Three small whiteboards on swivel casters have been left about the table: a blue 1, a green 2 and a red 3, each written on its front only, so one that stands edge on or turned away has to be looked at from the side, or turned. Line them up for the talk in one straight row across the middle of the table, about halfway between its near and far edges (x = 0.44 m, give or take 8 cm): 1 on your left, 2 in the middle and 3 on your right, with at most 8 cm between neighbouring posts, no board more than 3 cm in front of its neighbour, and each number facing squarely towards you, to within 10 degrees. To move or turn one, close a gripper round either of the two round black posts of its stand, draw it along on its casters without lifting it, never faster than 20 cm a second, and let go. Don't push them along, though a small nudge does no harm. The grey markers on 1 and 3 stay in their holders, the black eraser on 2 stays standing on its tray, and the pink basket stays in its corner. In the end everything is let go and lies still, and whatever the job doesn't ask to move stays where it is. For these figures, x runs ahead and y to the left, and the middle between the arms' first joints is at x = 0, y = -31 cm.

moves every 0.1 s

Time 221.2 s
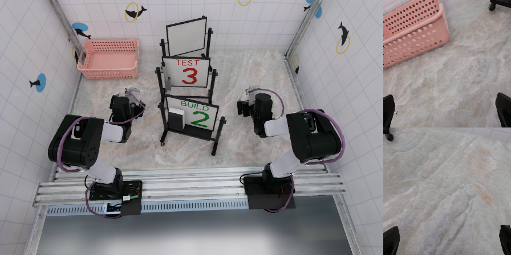C562 R569702400500545589598481509093 L432698397491537593592538495093

R494501499501498501487
R487502499502497502487
R469502496505492506481
R452499496509488509488
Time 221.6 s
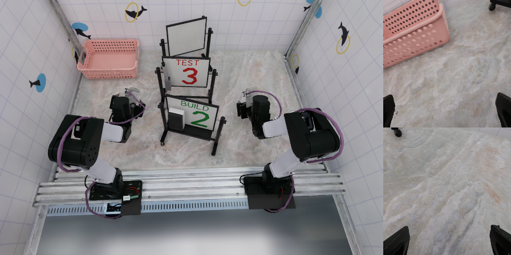C562 R566704399497546589597481513075 L432698397491537593592538495093

R434492494513483515482
R423483495516481520487
R425479495516483520492
R432478496514486519500
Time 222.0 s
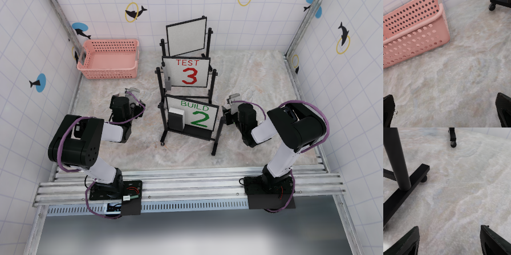C562 R541707393472538588594491534057 L432698397491537593592538495093

R453480498511492515500
R469482501508498511500
R485481505507501509500
R494482507506503507500
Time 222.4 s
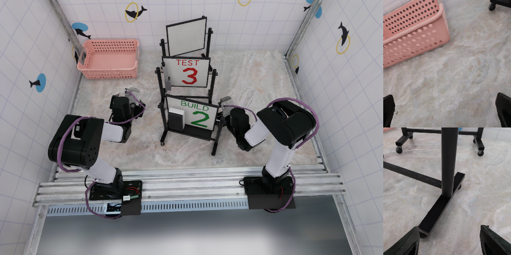C562 R531706390463533587591497541057 L432698397491537593592538495093

R498484509505503506500
R498486509505503505500
R498486508505503505500
R498486508505503505500
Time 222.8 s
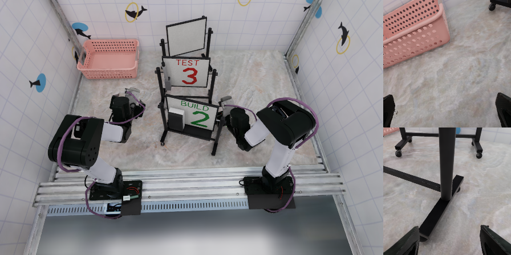C562 R531705391463531588592498539057 L432698397491537593592538495093

R498488507504502504500
R498491505503501503500
R499496503
hold
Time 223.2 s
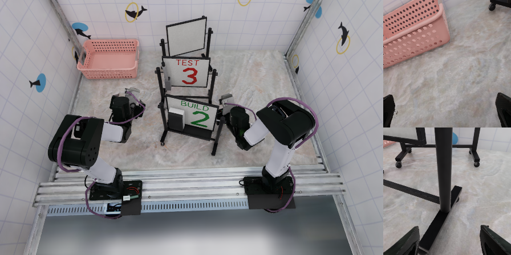C562 R531702392464527589593500538057 L432698397491537593592538495093

hold
hold
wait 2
R497499504
R494499509
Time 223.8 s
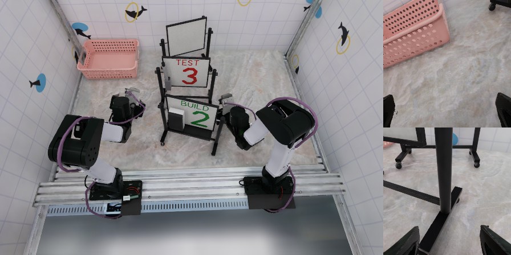C562 R530701393463526589593500538057 L432698397491537593592538494093

R490500518
R488505523
R488508527496500497500
R489510527495500497500
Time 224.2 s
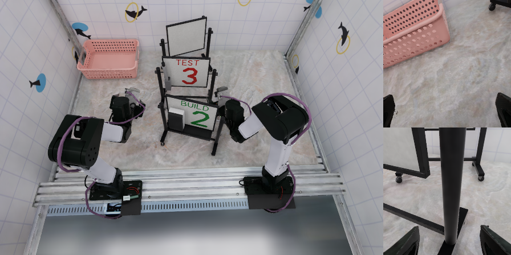C562 R525698402463522590593501538057 L432698397491537593592538494093

R492510521495499496490
R496512515494499496490
R500514507494499496495
R503515503494499496500
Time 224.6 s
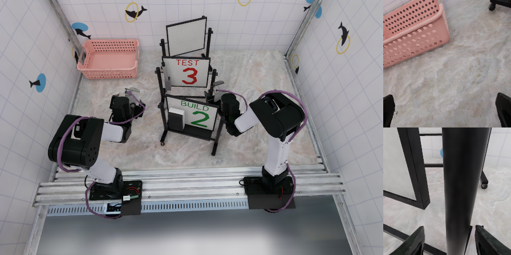C562 R522697407463522590593501537048 L432698397491537593592538494093

R503515499494499496500
R503514498495499496500
R502512498495499497500
R502511499496499497500
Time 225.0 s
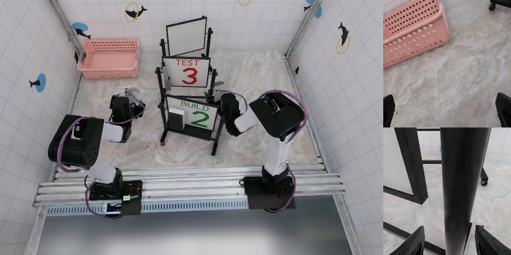C562 R522699407464525590593500537048 L432698397491537593592538494093

R502510499497499497500
R501507499498499498500
R500504499
hold
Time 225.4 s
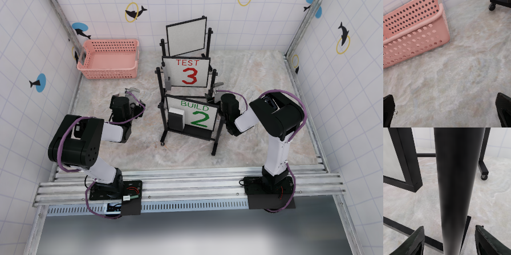C562 R523701407464528589593500537048 L432698397491537593592538494093

hold
hold
hold
R500499500500500500460
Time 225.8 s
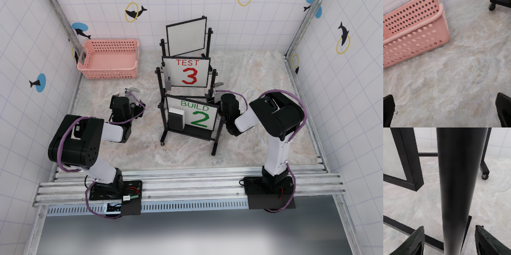C562 R523701407464528589593500538048 L432698397491537593592538494093

R500499500500500500460
R500499500500500500473
R500499500500500500485
R500499500500500500485
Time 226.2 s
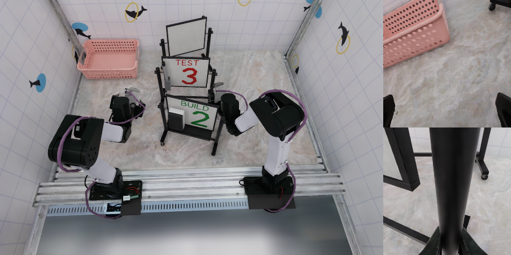C562 R523701407464528589593500538016 L432698397491537593592538494093

R500499500500500500485
R502503500
R505506500
R513503500500498500490
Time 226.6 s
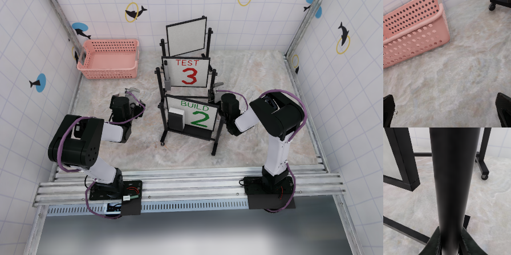C562 R523701407463528589592500538016 L432698397491537593592538494093

R520499501
R531499500500498500490
R537499498500497500490
R542500495500497500490
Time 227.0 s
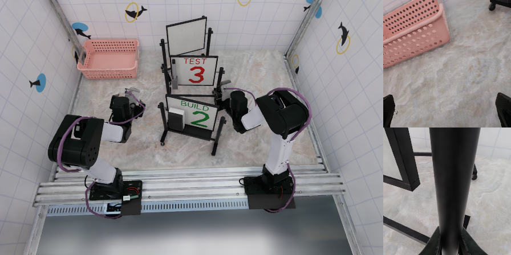C562 R533701410462528588592500540016 L432698397491537593592538494093

R541500494500496500490
R539501493500495500490
R536501493500495500490
R535502492500494501490
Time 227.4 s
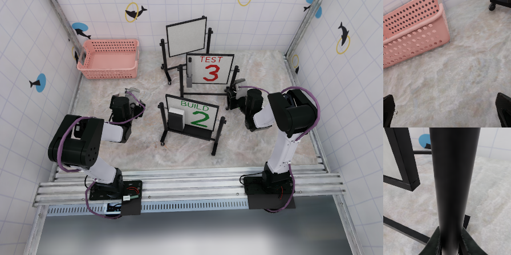C562 R548701412462528588592500539016 L432698397491537593592538494093

R533502491500494501490
R533503490500494501490
R532503489499494501490
R531504489499493501490 L502497498499503499488
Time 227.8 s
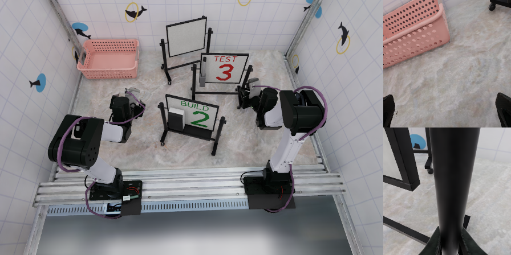C562 R561701413462527589592499540016 L432698397491537593592538494093

R530505489499493501490 L505494495499507498488
R529505489498493501490 L512494488497516496481
R529506491498493501490 L518493482497524494487
R529506492498494502490 L526497471494536493481
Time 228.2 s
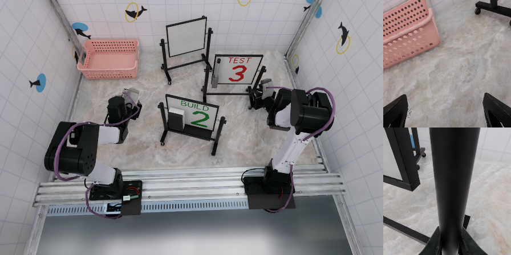C562 R576701412461526588591499541016 L434697394504539592593533482066

R530507493498494502490 L536503462492545491488
R531507494498495502490 L544508451491552489493
R532507495498495502490 L550510443491556487500
R531507494497495502490 L554516434492558484500
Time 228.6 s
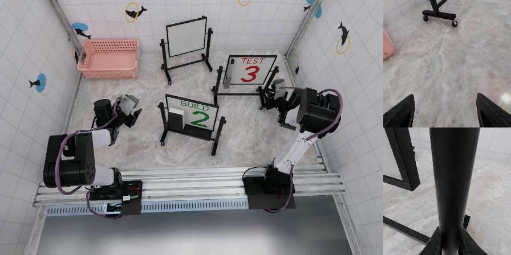C562 R589701412460526588591499541016 L443699384545543578579521443056

R530508493497495502490 L554518428493558481500
R524505493497495502490 L550513430493552478500
R518501493498495502490 L544506432492545477500
R508501494498495502490 L533494446495533479500
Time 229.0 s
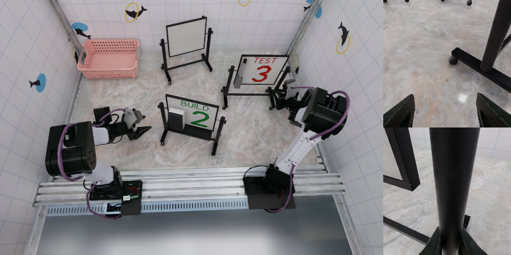C562 R600701412461527588592500540016 L457705366581537545547504412056

R502500495499494502490 L523487460497524482500
R496500497500494502490 L514486477499515487500
R494500498500495502490 L508487486499509491500
R494499499500496502490 L505490491499506493500
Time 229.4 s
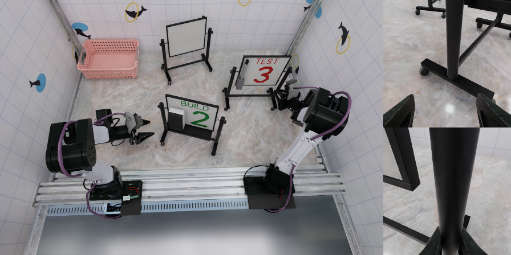C562 R602702411460528587591500542016 L461703360589530534535501406056

R495499499500496502490 L504491494499504494500
R495500499500496502490 L503492496499503495500
R495499499500497502490 L503492496498503495500
R496499499500497502490 L502493497498502496500
